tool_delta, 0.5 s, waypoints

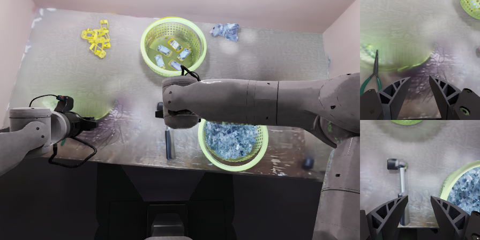R 44 755 215, 8 99 15, 100 -8 2, 41. L -259 785 213, 14 93 33, 99 -14 -4, 43. Camera 869, 4 96 27, 100 -4 0

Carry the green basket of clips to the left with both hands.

R487556491507505505499 L489576497498499497500
